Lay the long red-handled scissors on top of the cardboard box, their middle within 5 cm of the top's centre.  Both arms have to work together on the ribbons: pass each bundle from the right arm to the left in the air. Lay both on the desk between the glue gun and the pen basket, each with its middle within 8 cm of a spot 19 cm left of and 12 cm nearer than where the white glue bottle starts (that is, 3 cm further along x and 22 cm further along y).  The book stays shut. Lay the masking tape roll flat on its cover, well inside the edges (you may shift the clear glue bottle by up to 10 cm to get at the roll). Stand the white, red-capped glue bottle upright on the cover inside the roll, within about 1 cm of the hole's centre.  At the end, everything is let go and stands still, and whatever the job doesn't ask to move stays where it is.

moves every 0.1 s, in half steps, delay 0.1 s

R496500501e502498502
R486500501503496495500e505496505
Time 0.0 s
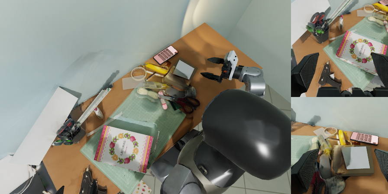C567 R565645347417530547551507586083e602647288 L454621238489561578598496517082e500610194

R468502502504490491500e511490512
R449502498507482486500e516482519
R433508491507476484500e521476524
R423516483505474483500e524472526
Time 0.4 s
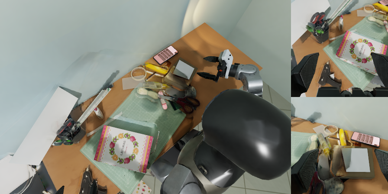C567 R559646348417536542545499589083e605645291 L454621238489561578598496517082e500610194

R417528474502472481500e524468528
R419540461500472480500e524464530
R427554451496474478500e522460528
R439566443491478477500e522458528
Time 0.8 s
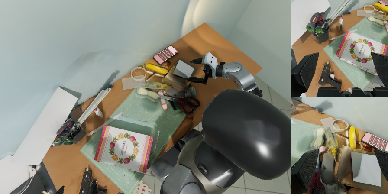C567 R546652344417547530530492595083e609638296 L454621238489561578598496517082e500610194

R455574438489484476500e518456529
R472582434484488473500e515456525
R492582432482492473500e513458524
R510580437482496473500e510462520
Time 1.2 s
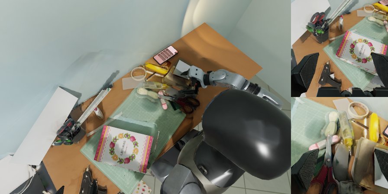C567 R542666333426564519520494598083e612631301 L454621238489561578598496517082e500610194

R520568445485500475500e507466517
R525558454487502476500e505470513
R523544465490504482500e504478509
R516526476494504489500e503486505
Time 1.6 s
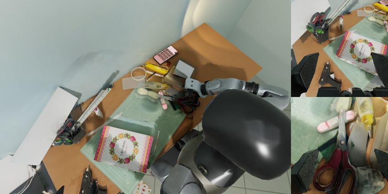C567 R546677325437576515520497598083e613625304 L454621238489561578598496517082e500610194

R508510488495502497500e502494502
R501500496
hold
R498496502
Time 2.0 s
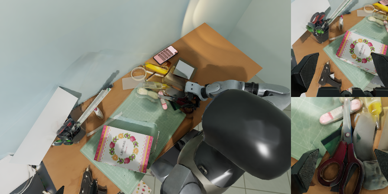C567 R547679324438578514520499598083e613624304 L454621238489561578598496517082e500610194

R498498502
R498496502
R498498502
hold
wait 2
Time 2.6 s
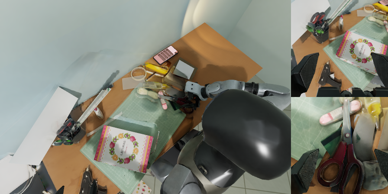C567 R547678324438577514520499598083e613625305 L454621238489561578598496517082e500610194

R487516507500502500460
R472532512500502500460
R466548513502500498468
R474558511500500492487
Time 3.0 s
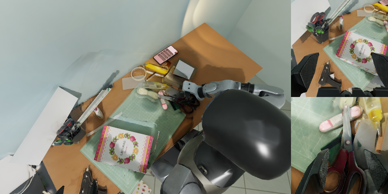C567 R542681325436575514521500598042e610629306 L454621238489561578598496517082e500610194

R475556509500500492500
R477552507501500494500
R489536504503498493500
R498518502
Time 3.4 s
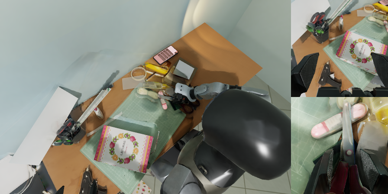C567 R537689326438577514522501597038e604635307 L454621238489561578598496517082e500610194

R500504502504498497461
R498500502502498500461
R498500502502498500475
R498500502502498500481
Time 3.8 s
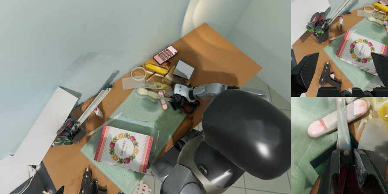C567 R537690327438577514522500598019e603636307 L454621238489561578598496517082e500610194

R498500502502498500482
R500500502502500500482
R500474502
R500448500
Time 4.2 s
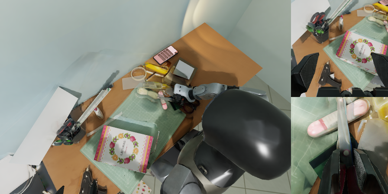C567 R538690327439578515521498598019e604635308 L454621238489561578598496517082e500610194

R502414520500512502490
R505400536496524503490
R513422573496546503490
R517448596496560503490
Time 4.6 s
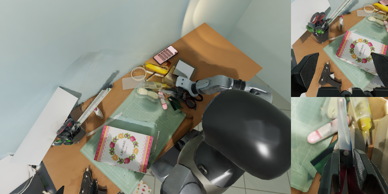C567 R539675334441577524534497594019e604632310 L454621238489561578598496517082e500610194

R525476613496570503490
R530488620496572501490
R533500622498564500490
R533508622498554500490
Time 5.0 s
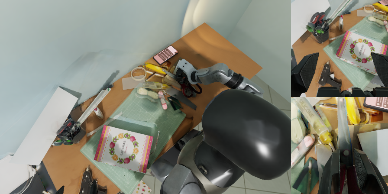C567 R541672354454577545568498573019e598634313 L454621238489561578598496517082e500610194

R530522600498538498490
R524530581500526498490
R515540544500514498490
R509542525500506500490
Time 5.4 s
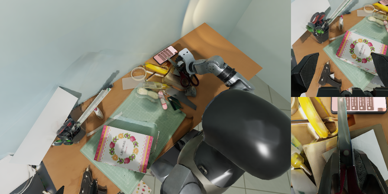C567 R545678368464578551580498560019e593634316 L454621238489561578598496517082e500610194

R502526510
R500508508
R497498505
R499496504
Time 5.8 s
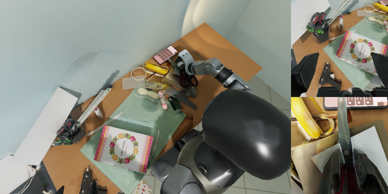C567 R546681368464578551580499559019e592635316 L454621238489561578598496517082e500610194

R499496504
R497494505
R499494504
R498496502
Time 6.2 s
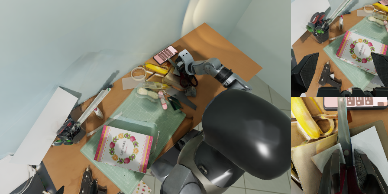C567 R545681369464578551580499559019e592635317 L454621238489561578598496517082e500610194

hold
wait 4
R500498500502500500528
R500498500502500500528
R498498500500500500522
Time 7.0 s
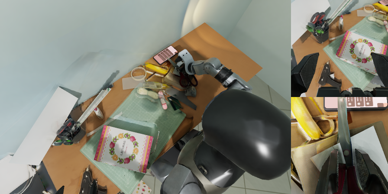C567 R545680369463577552580498560041e592635317 L454621238489561578598496517082e500610194

R502502500498502500505
R502504498
R502504498
R502504498
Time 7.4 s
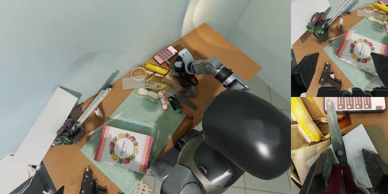C567 R545680369464577552581498559045e592635317 L454621238489561578598496517082e500610194

R507480486
R515454474
R493448436503502504505
R469458406505504505505
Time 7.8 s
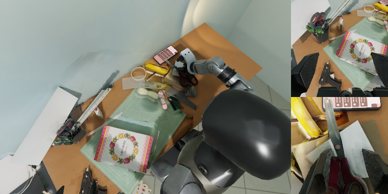C567 R548676366466578553582496557047e594637314 L454621238489561578598496517082e500610194

R446482382508506509500
R439494382512510508500
R437506380512510508500
R435510379511510506500
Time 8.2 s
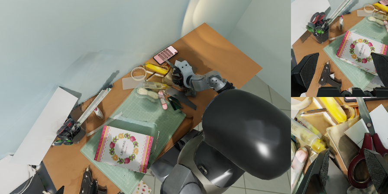C567 R538675344465574557585499553049e592646303 L454621238489561578598496517082e500610194

R439512382513510504500
R439514378513510505500
R446512395513508504500
R454508411511506504500
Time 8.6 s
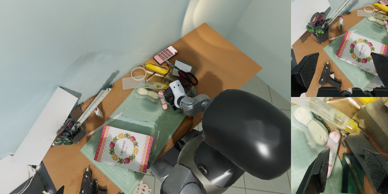C567 R528679325468570564589498546049e586654290 L454621238489561578598496517082e500610194

R470504445507502503500
R485504466
R493500483
R493500485
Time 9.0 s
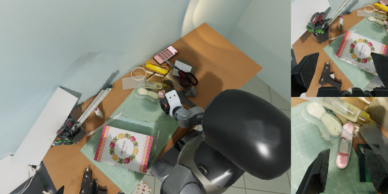C567 R525679321470567568590497543049e583655284 L454621238489561578598496517082e500610194

R493500485
R493500485
R496500489
R496500493
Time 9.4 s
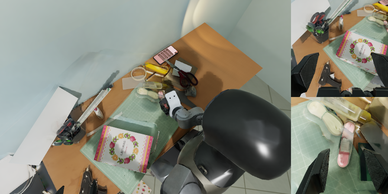C567 R525679319469567567590497544049e583655284 L454621238489561578598496517082e500610194

R497498496
hold
hold
hold
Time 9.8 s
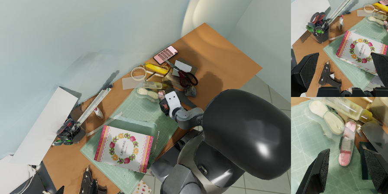C567 R524679319469567567590498544049e583655284 L454621238489561578598496517082e500610194

hold
R502522502
R505544503500502500500
R507562505
R505566505 Le507484496
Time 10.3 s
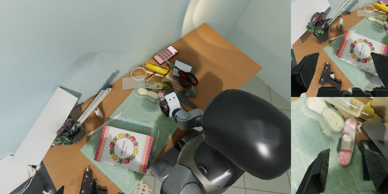C567 R525685319469568567590498543049e584655283 L454621238489561578598496517082e501609194

R503544504 Le507484496
R502522502 L500496502
R502506502502500500460 L499492504
R502502502500500500460
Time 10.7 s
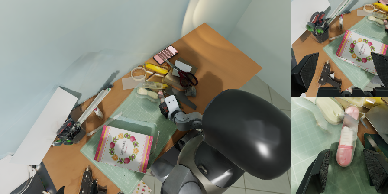C567 R525690319469567567590498543037e585655282 L454621238489561578598496517082e501608194

R502502502500500500463
R502502502500500498482
R502502500500500498482
R502502500500500498482
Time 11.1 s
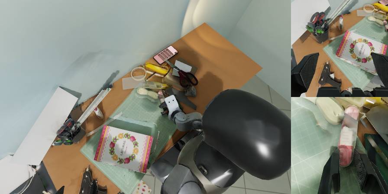C567 R525690319469567567590498543019e585655283 L454621238489561578598496517082e501608194

R500474498 L506504507498506502474
R500448498 L511508516498510502474
R491408494500486502490 L520516527497518505484
R482388491501474504490 L525520534495522505500
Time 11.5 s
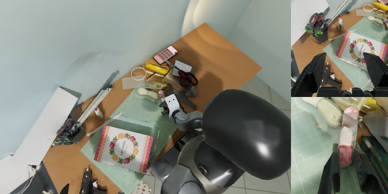C567 R525683319469567567589496545019e584655284 L455621240492562578599498513057e501608194

R474402481500450502490 L533524540493528507500e500490500
R470426471498436500490 L536526546493532507500e498488502
R469446467498426498490e483490557 L539526551496536509500
R464450464496424501490e484482571 L539524553496536509500
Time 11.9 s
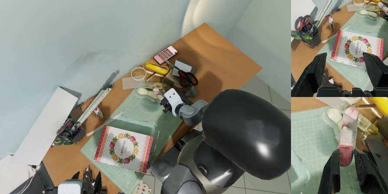C567 R520668316449567554570497571019e581653293 L460626248502565576600502495056e500607194

R467452466498424500490 L539526551494536509500
R469454466498424500490 L539528551494536509500
R468462462496426501490 L539528549494534509500
R468468464498426500490e491446577 L538528547494534509500
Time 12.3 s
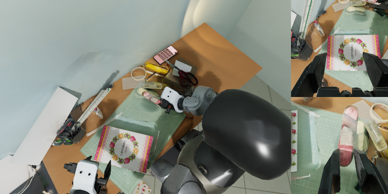C567 R515660311430566526531496595018e578648306 L466630257515568572596507473056e497606197

R471476467502428500490e488454560 L538528547494534509500
R473482475506430501490 L536528548494534511500
R469488476507432503490 L536530548494534511500
R472490493515434505490e516426558 L536528548494534511500
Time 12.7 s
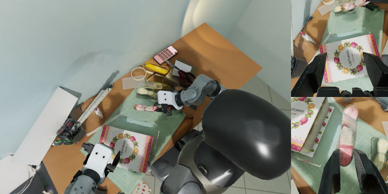C567 R511657303426567491485496599018e577639316 L473634266526571565588511453056e492604201

R467490490516432507490e516418558 L534528546494534511500
R463488477510428510490 L531526545494532509500
R462490475510428510490 L529524541496528509500
R466492482512430510490 L524520536498524509500
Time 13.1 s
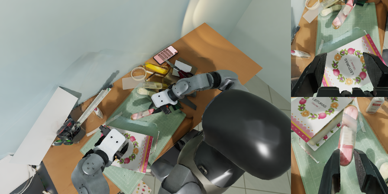C567 R506657300434567465446489583018e576629324 L480639275535576555575513435056e486601207

R469490488512442510490 L516514529499520506500
R473490495510452508490 L513512526499516506500
R480488502507474507490 L505506515500508502500
R484486509506490507490 L501500506
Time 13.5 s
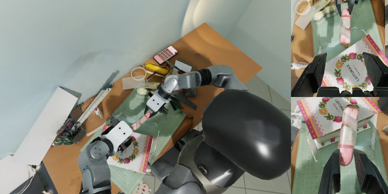C567 R503658296447567448422486561018e571625326 L483642279538578549566514427056e483598213

R488484513504500507490 L496498501
R486480513502502508490
R486480513502502508490
R486480513504504507490
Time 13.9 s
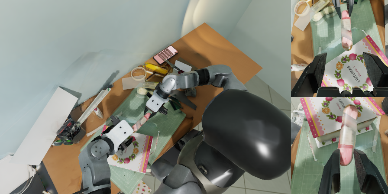C567 R503658297448567448421485560018e570625326 L483642279538578550567514427056e483598214

R488482511504502507490 L498496500
R491488508
R497494505
R498496502
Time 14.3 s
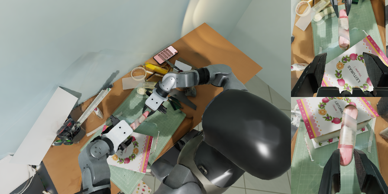C567 R502656298445566449422482560018e570625326 L483641279538578550567515427056e483598213

hold
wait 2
L506518509500498500500
L510534518500494502500
L517548525500494500500
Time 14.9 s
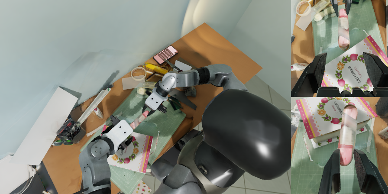C567 R501656298445566449422482560018e570624326 L483644281536578551568515428056e483597215

L520550529502494500500
L520548529
L518542527
L512524518
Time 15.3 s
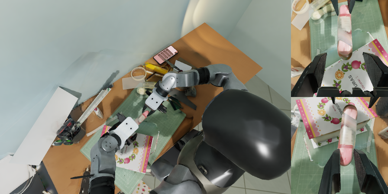C567 R502656298445566449422482560018e570624326 L487652285536578551569515429056e481596220

L502510508
L496502503500498500460
L498502500500498500460
L498502500500498500460
